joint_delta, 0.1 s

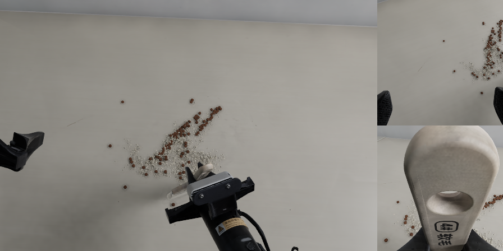R joints 78 94 -28 66 -52 -24, 226 -12 158, 83 42 -36, 42 -90 -8, 19. L joints 20 56 -54 -28 66 46, 236 285 304, 62 -24 -74, -37 -93 0, 98. Camera -9 -11 835, 44 2 -90, 5 -100 0

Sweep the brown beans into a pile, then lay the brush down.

R621536451720434399481 L500500500500500500501
